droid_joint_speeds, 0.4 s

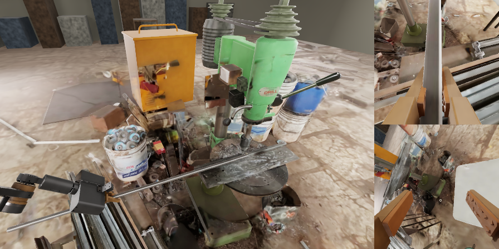R joints 71 -51 71 147 -53 -51 -58, 383 -504 176, 77 -10 -63, -55 -60 -58, 54. L joints -55 67 77 -74 -51 -36 -45, 767 261 5, 25 -65 -72, -93 -36 0, 9. Base. Camera 367 4 622, 82 -1 -57, -1 -100 2

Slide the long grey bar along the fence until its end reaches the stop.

[0.00, 0.00, 0.00, 0.00, 0.00, -0.01, 0.00, 0.25, 0.05, -0.01, -0.03, 0.04, -0.02, -0.02, 0.04, 1.00, 0.000, 0.000, 0.000]
